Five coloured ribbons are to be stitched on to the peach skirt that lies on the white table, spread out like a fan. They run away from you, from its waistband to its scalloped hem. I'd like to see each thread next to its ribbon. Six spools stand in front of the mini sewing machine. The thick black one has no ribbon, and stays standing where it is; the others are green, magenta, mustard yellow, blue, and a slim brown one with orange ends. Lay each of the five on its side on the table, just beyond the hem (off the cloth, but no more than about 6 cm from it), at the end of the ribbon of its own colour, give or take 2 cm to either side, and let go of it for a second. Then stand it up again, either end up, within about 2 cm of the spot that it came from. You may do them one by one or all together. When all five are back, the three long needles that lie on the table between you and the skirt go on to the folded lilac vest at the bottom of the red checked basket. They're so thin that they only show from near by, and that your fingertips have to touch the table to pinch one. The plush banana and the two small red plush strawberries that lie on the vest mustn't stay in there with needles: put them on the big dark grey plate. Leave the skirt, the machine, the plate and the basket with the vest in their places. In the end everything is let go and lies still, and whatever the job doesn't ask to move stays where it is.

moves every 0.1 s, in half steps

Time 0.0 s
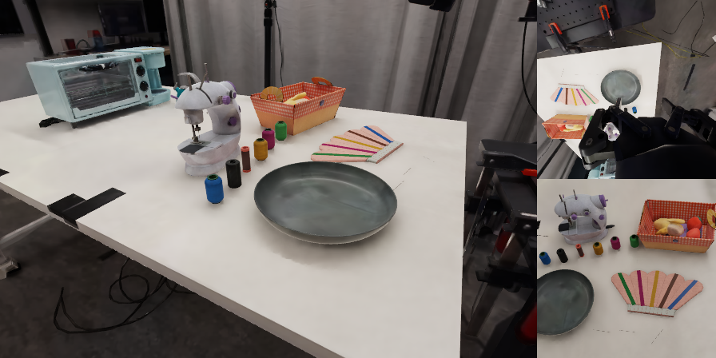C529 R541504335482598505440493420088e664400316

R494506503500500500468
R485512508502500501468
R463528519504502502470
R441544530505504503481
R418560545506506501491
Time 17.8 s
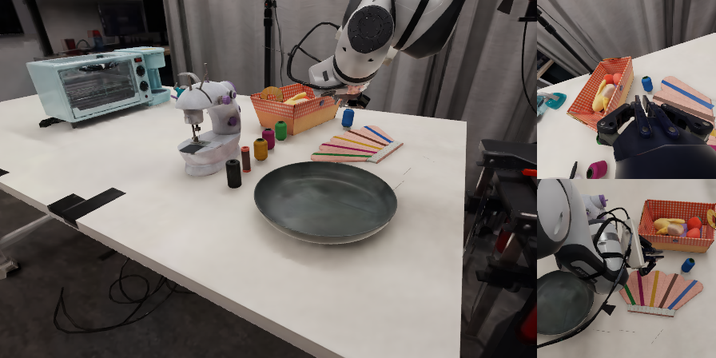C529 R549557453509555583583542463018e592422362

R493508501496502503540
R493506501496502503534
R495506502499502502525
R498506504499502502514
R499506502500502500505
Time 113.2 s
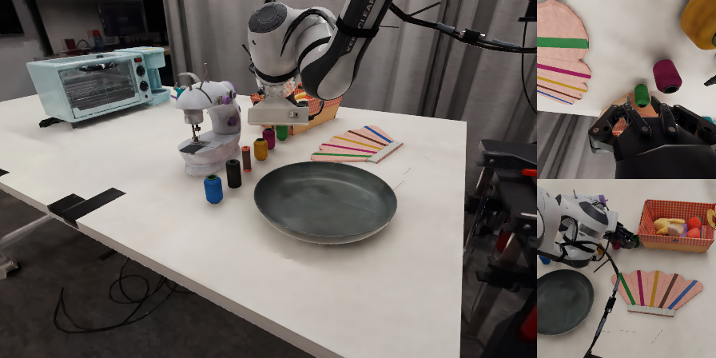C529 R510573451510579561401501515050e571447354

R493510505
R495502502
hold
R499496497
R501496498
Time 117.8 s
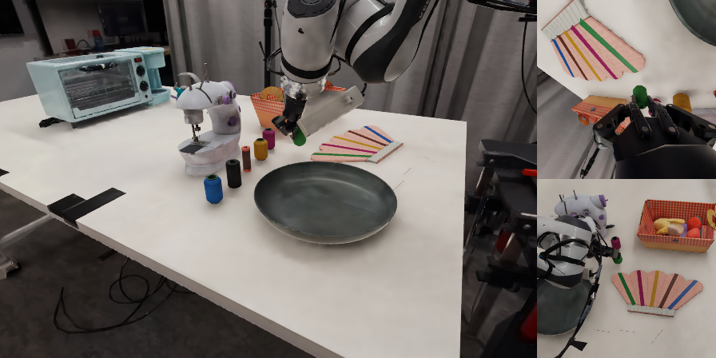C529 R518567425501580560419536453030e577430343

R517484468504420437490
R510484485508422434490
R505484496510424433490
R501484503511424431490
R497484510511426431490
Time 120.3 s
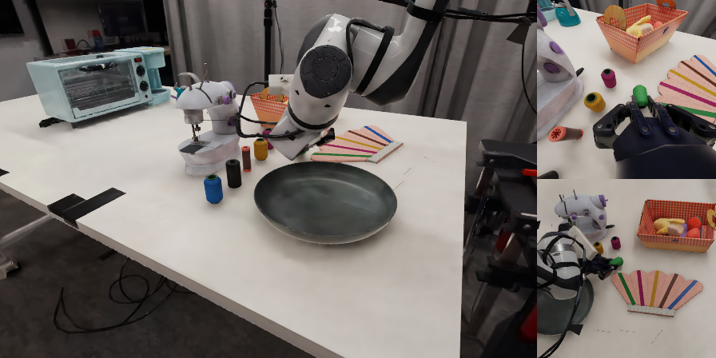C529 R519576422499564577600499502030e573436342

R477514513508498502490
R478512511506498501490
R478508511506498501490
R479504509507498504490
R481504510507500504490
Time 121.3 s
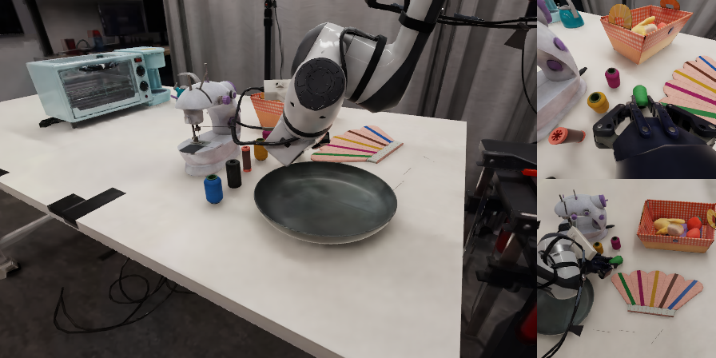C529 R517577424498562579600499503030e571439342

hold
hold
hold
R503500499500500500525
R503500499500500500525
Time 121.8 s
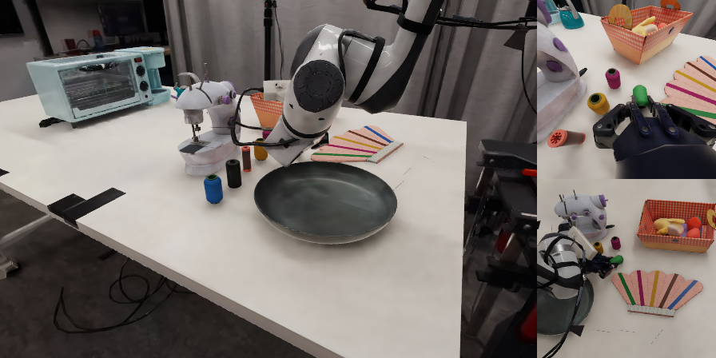C529 R516578424498561579600500503034e571440342

R502500496500500500525
R504498497498500499517
R503498499500500500507
hold
hold
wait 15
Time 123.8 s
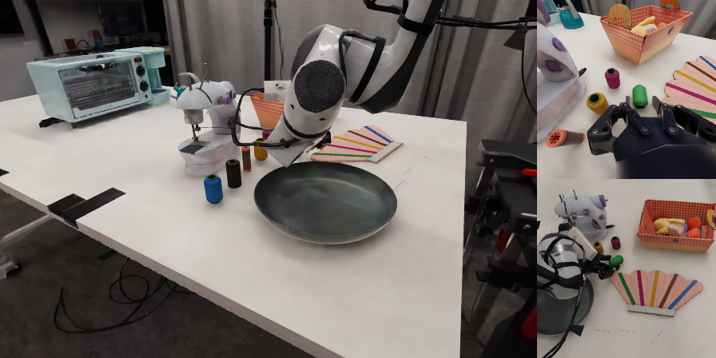C529 R517578424498562579600500503054e571440342

R499498497498500499460
R499500497498500499460
R501500498498500499460
R501502498498500499460
R501502498498500499470
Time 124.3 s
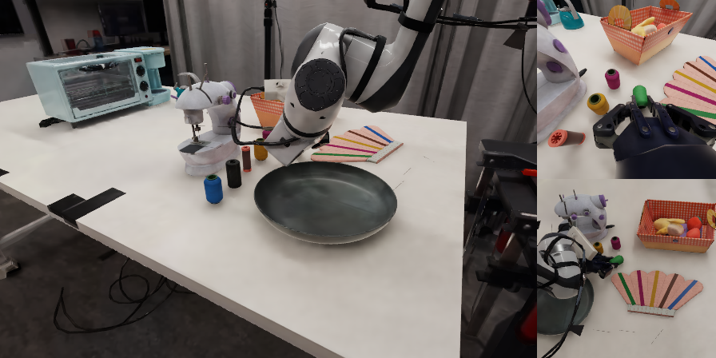C529 R517577424498562579600500503030e571439342

R499502497498500499471
R499502497498500499471
R499502497498500499471
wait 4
R499490497
R500478500
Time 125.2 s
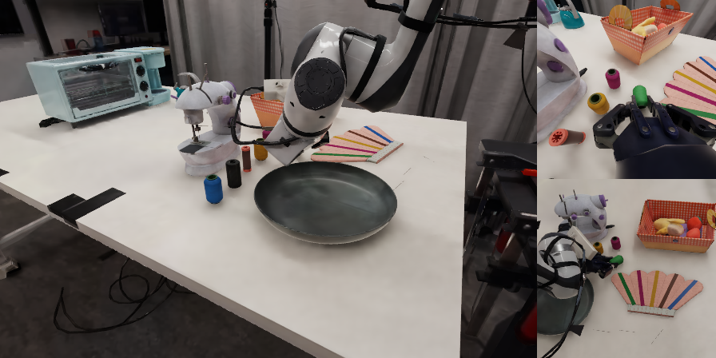C529 R517577424498562579600500503030e572438342

R504454497496506507490
R509432496494512515490
R515434497490528533490
R522442496486544549490
R523462499486558561490
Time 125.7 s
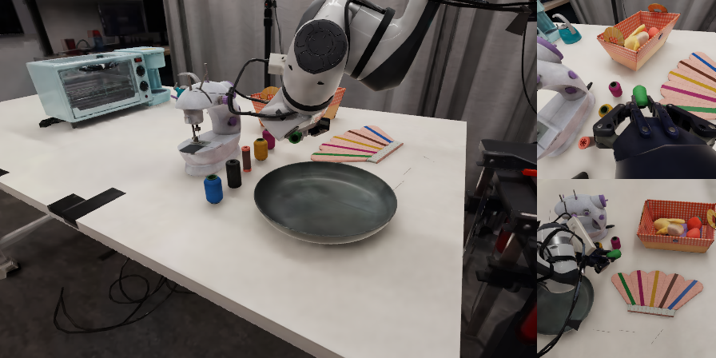C529 R517567423498565576598516490030e576431343

R520478501488568566490
R514492503489572569490
R508500502491574570490
R505504503492574571490
R505506503493576569490
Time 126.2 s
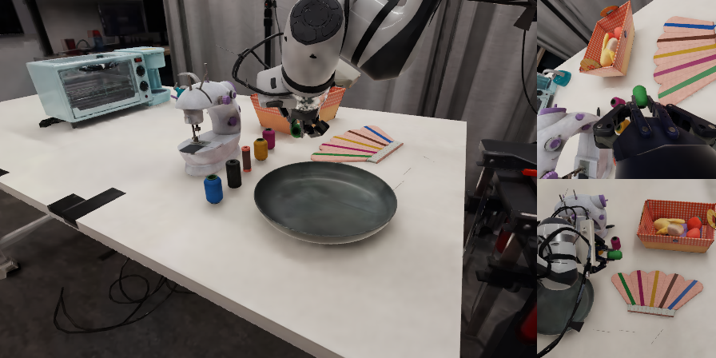C529 R518565423502570571570550449030e579428344

R504504502495576570490
R504504502495576570490
R502502501495576570490
R504502500493576569490
R507502499494576567490
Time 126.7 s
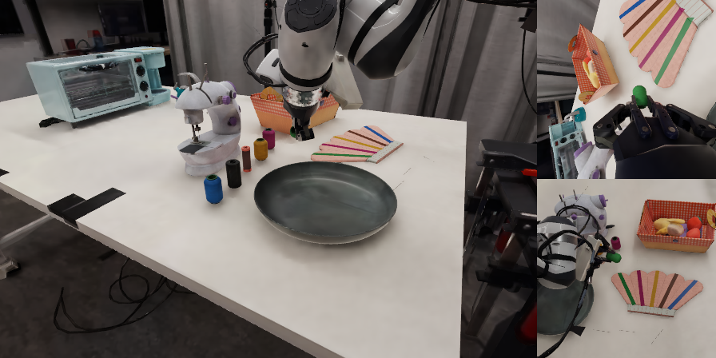C529 R518565422503574567513566426030e580427344

R510502498494576567490
R512502499494576567490
R512502499494576567490
R510500503495576565490
R506498505493578564490
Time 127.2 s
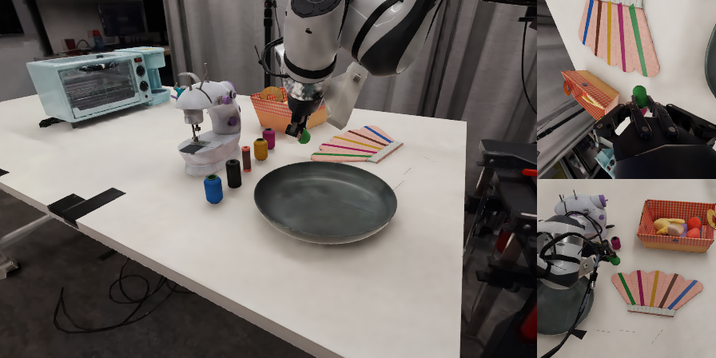C529 R519565422501579561452554431030e581426345

R501496516496578563490
R498496526497580562490
R489496546499582558490
R482500565500582556490
R468502587505578550490
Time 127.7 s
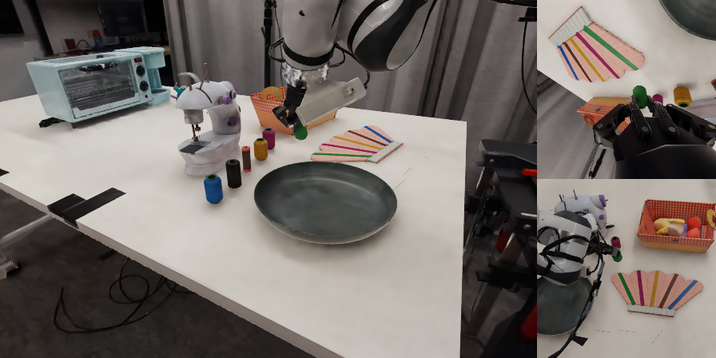C529 R519563427501582558409525467030e581427346

R458508607508574545490
R454518614510566537490
R455524616512560529490
R459534600512550520490
R461542583510542515490
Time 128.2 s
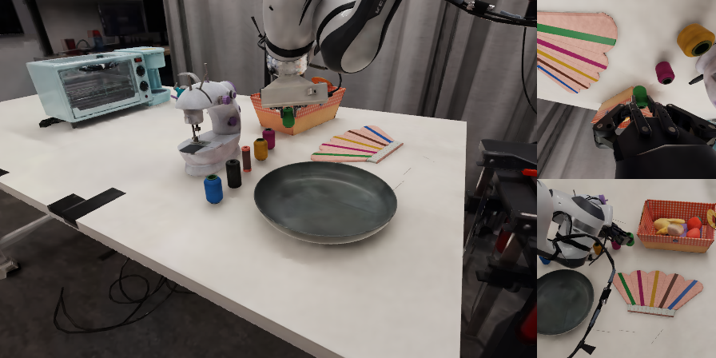C529 R513561445505581559400503504030e577434351

R469552556510528507490
R476556537507518504490
R484554521506512501490
R488548514505508498490
R491540513504506497490
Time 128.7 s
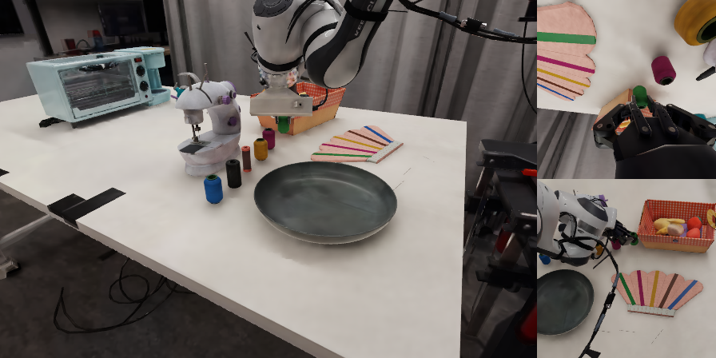C529 R511568450507580560401500512030e573441354

R492534511504506497490
R492530511503506499490
R494528511503506499490
R494526511503506499490
R495522509504506497490
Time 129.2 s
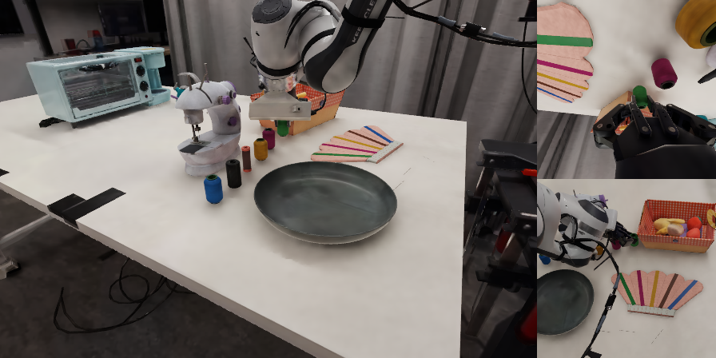C529 R510569450508580560401500513030e572443354

R495520509504504497490
R495520509
R495520509504504497490
R496518507
R495514504
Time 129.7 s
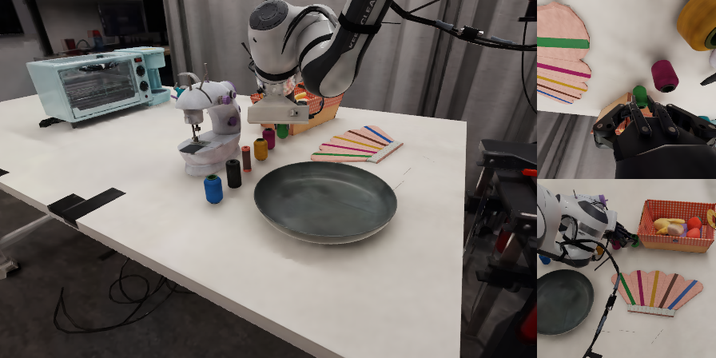C529 R510572450509579561401501514030e571445355

R497506505
hold
R501496503
R503494499
R502496496
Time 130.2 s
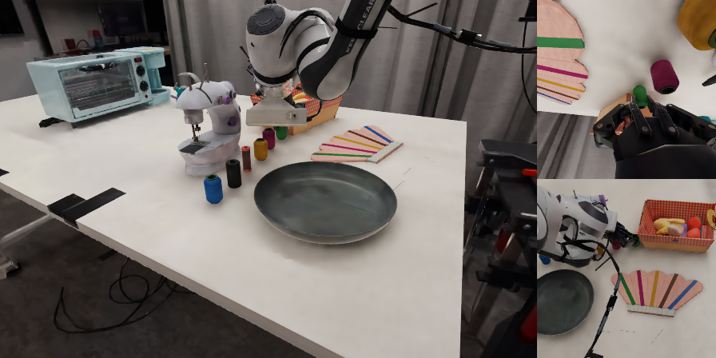C529 R509572451510578561401501515030e571447355

R502496496
R502496496
R502496496
R502496496
R502496496
R502496496
R502496496
R502496496
R504498497
R504498497
R506500497
R506500497
R504500497
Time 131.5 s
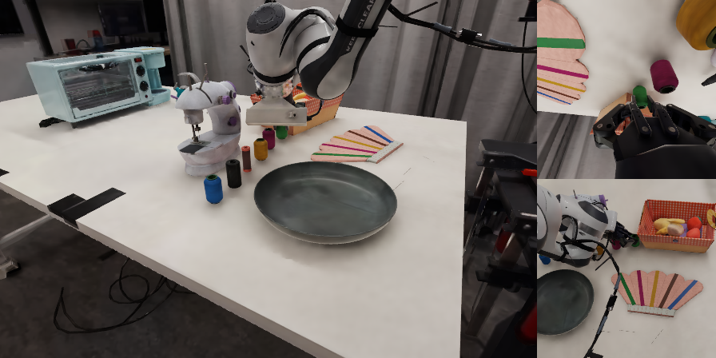C529 R509572451510579561401501515030e571447355

R501500498500500500520
R501500498500500500520
R500500500500500500520
R500500500500500500513
hold
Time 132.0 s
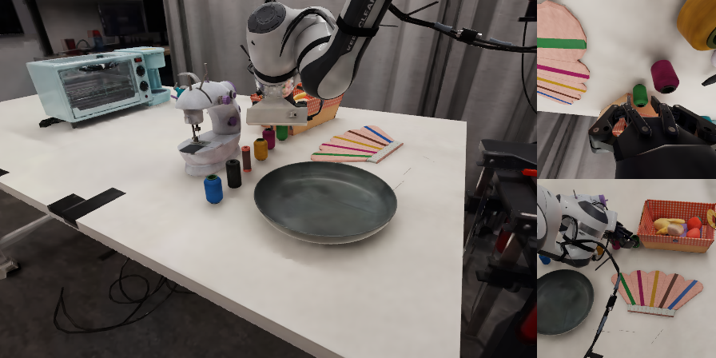C529 R510572451510579561401501515049e571446355

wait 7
R499490493
R497480485
R502456470498498499500
R511434458
R545416462489494499526
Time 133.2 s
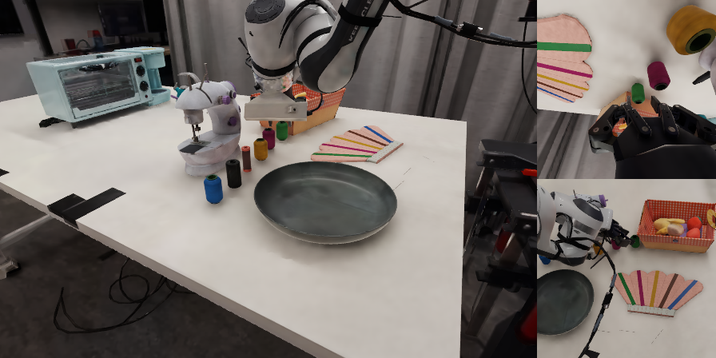C529 R509567447509579560401501514050e573441353

R577404470483490498526
R604398500476494499524
R613394521470498502514
R585396554465514511500
R554400578464528517500
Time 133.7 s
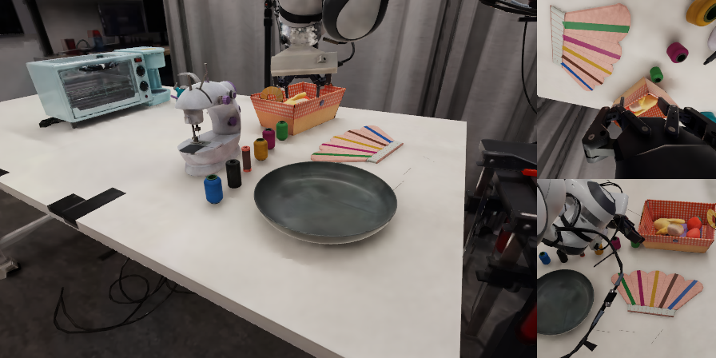C529 R525549450510588547401503515076e587424357

R515412596468540522500
R485428605473544522500
R464450612476548524500
R454470618477548526500
R455502625475548530500
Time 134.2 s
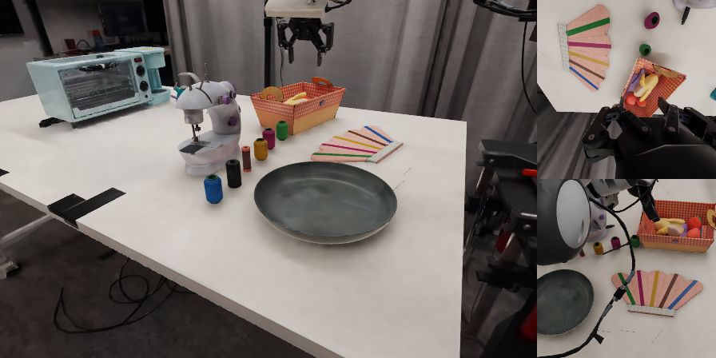C529 R526533466506596528410493544076e595423368

R459528630474548532500
R466558616475546530500
R469576597474542527500
R471576568480532521500
R472568549484524517500
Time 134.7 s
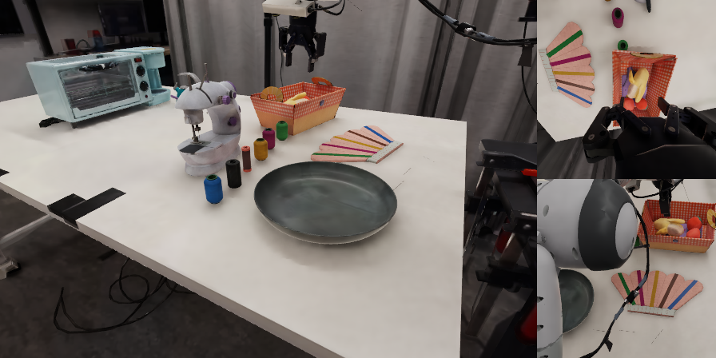C529 R523541480495599511425489565076e595436382

R477544535492516511500
R481526528496512507500
R485512524498510504500
R490508524499510502500
R494508524499510502500
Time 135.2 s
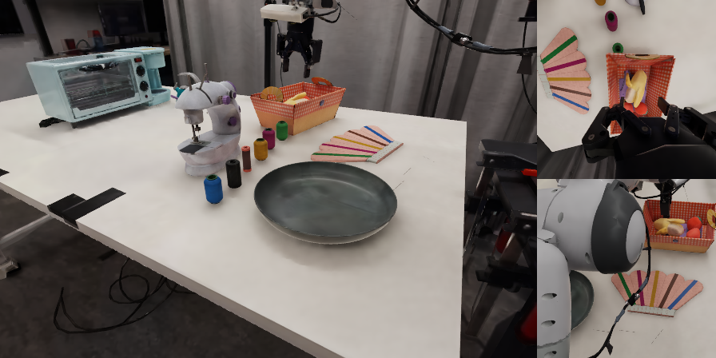C529 R521544481493599508427489568076e594441385

R496510525501510503500
R497512523501508503500
R496508516
R494502511
R495496504
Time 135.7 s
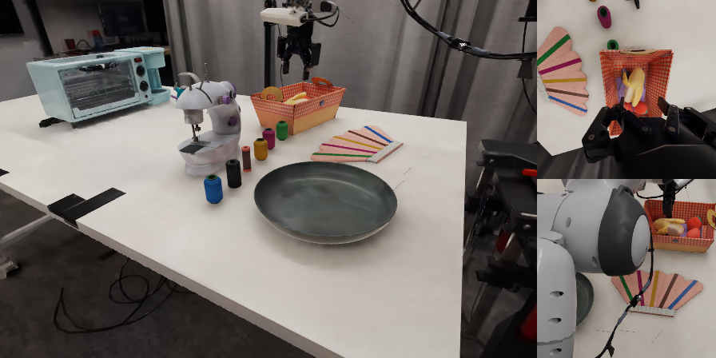C529 R521546484492599508430488571076e594444386

R496494500
R499494497
R502498496
R505500496
R505500496
R505500496
R505500496
R505500496
R504498497
R504498497
R504498497
R504498497
R504498497
R504498497
R503496499
